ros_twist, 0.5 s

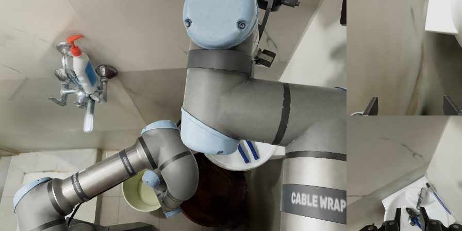R 532 -164 438, 47 -15 -87, -31 -95 0, 28. L 556 -3 -164, 93 -36 -12, -35 -93 10, 85. Camera 190 -133 904, 34 18 -92, 20 -97 -12

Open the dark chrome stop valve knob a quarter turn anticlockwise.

right_twist: {linear: {x: 0.000, y: 0.000, z: 0.000}, angular: {x: 0.00, y: 0.00, z: 0.00}}
right_gripper: {position: 0.028}
left_twist: {linear: {x: -0.015, y: -0.081, z: -0.238}, angular: {x: 0.14, y: 0.19, z: 0.15}}
left_gripper: {position: 0.085}
